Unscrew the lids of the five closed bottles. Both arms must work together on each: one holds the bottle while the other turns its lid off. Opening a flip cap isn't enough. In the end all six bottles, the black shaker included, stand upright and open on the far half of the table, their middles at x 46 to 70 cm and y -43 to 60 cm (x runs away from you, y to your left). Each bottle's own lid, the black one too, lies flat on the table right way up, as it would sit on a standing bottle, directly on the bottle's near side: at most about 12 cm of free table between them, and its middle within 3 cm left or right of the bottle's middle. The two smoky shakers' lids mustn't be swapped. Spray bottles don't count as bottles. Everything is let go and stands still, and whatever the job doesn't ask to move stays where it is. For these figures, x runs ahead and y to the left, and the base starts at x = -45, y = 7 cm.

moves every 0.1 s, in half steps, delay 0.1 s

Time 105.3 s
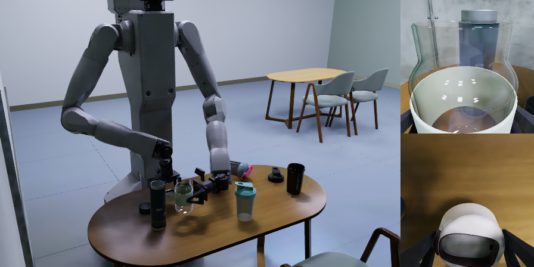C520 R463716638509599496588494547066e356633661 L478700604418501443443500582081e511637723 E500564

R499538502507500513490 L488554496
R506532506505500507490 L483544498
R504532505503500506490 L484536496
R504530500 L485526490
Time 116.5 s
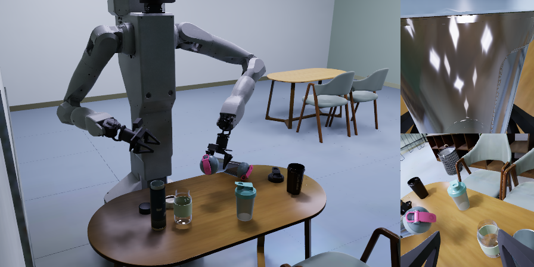C520 R452647616592531476467527410059e335640713 L519696669478592468414498552078e573595773 E500564

R506498501521508491500 L487478461485518499490
R509500505522506493500 L484474458484518496490
R508498506530508491500 L484470449479524493490
R506496501520508492500 L485476460484518496490
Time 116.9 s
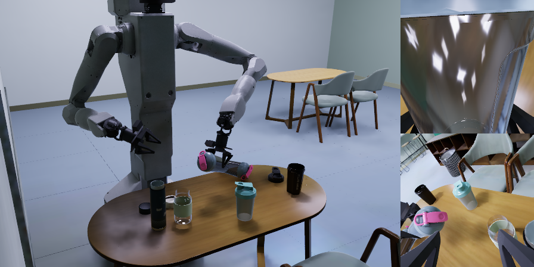C520 R453647617592531476464545418059e341643717 L517690660477589460423509563078e573594770 E500564

R512496504521508491500 L482472457484516496490
R509498505528508490500e525512513 L483468450479522493490
R506496501520506492500e505506503 L485476460484518496490
R507498504519506494500 L485472456482518495490
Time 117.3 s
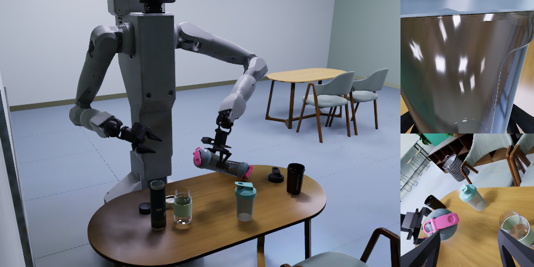C520 R455646618593529476463561430059e347645722 L515684651476584452433521571078e574594765 E500564

R507498504527508492500 L485470451478522490490
R510496503521506491500e509506505 L488478464485516494490e500504482
R515496506523506492500e501504498 L486474458485518494490e499506481
R504498502526508494500 L483472450478522490490
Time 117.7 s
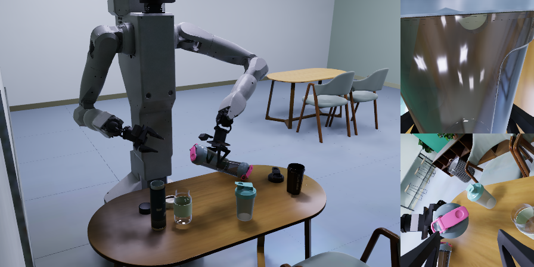C520 R457646620593528477463573443059e352646725 L514677641475579444444535575078e574594761 E500564

R500496496518508496500 L482486470485516494490
R516492508521506491500e515508506 L481482467485518494490
R514494508528508490500e515508506 L482468449479522489490
R503496499519506494500 L489474458484516492490
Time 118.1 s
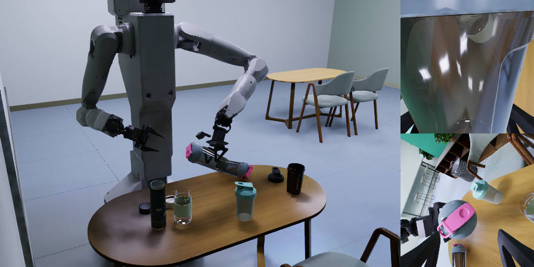C520 R458646620593528477464584459059e355647726 L511673634473574439457547577078e574594757 E500564

R505498498519506494500 L482472457483516493490
R512494504528508490500e521508507 L481470451479522489490
R512492504521506491500e489502492 L486478463484516492490
R505496503518504496500 L486474458483514493490e496504478
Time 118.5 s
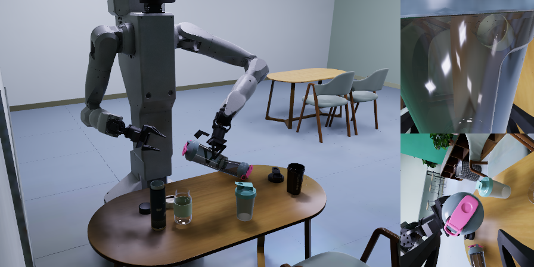C520 R459645621593527477468591476059e359648729 L509667624471568433470560574078e574594752 E500564

R497502496522508498500 L485474460481518490490e496506478
R510494503521506491500e490502493 L487482466484516492490
R517492507516504491500e462498477 L482490474489514494490
R499500497514504499500 L484488478489512494490
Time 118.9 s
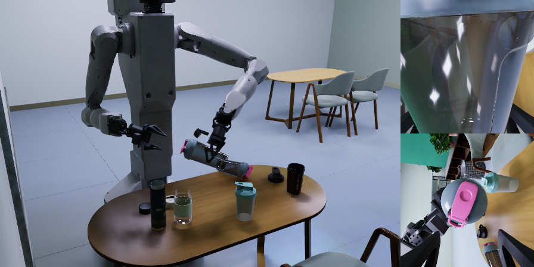C520 R461644622594527478471595491059e359648729 L508662616470562428481570569078e573595748 E500564

R492504494511504501500 L487484477489510494490
R504498500509504496500e459494476 L490488481490508497490
R508498502509502496500e442490464 L490494488492508498490
Re439488461 L489500494496506498490
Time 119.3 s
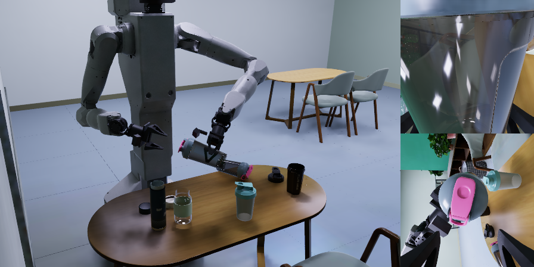C520 R461644623594527477473596500059e353647725 L507658611468558425488576564078e572595745 E500564

R491504491501502503500 L491500495496506498490
R499500497504504500500 L491498491496506498490
R505500503508502498500e479496484 L491496491495508497490
R506498501506502497500e471494478 L490496493496506500490
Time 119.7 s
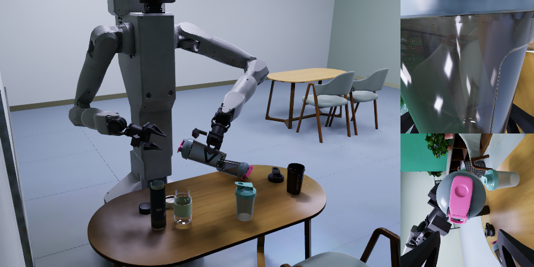C520 R460644622593528477472596504059e346645721 L507657609468557424491578562078e572595744 E500564

R499504497 L492500498
R496500491 L492504502
L494504503
Re491500491 L494506503
